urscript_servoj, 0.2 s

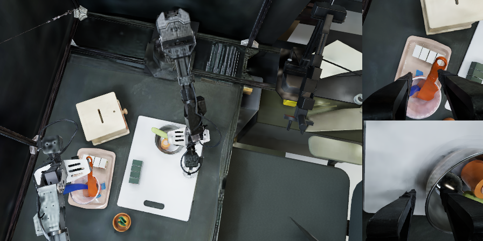R joints 25 12 22 -10 57 15, -127 -131 40, 15 3 -99, 95 27 15, 27. L joints 26 2 -5 -2 65 1, 200 50 262, 17 -43 -89, -91 -41 2, 29. Camera -154 107 1286, 4 -24 -97, -98 -20 1
servoj([0.4368, 0.2112, 0.3848, -0.1680, 1.0028, 0.2657]) # right
rq_move(140) # right
servoj([0.4575, 0.0324, -0.0934, -0.0319, 1.1259, 0.0196]) # left
rq_move(135) # left

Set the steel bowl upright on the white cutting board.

servoj([0.4309, 0.1856, 0.3744, -0.1650, 1.0306, 0.2584]) # right
rq_move(139) # right
rq_move(130) # left
